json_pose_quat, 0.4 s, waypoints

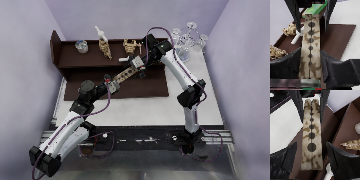R 297 73 289, -37 82 -45, 69 56 46, 74. L 254 134 278, 67 -74 -8, -68 -56 -48, 44. Camera -167 39 971, 46 0 -89, 3 -100 2
{"right": {"position": [0.297, 0.073, 0.289], "rotation": [0.349, -0.253, -0.812, -0.393], "gripper": 0.074}, "left": {"position": [0.254, 0.134, 0.278], "rotation": [0.114, 0.576, -0.453, 0.670], "gripper": 0.044}}

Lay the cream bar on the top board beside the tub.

{"right": {"position": [0.311, 0.053, 0.299], "rotation": [0.347, -0.248, -0.812, -0.400]}, "left": {"position": [0.232, 0.170, 0.272], "rotation": [0.113, 0.583, -0.447, 0.669], "gripper": 0.000}}
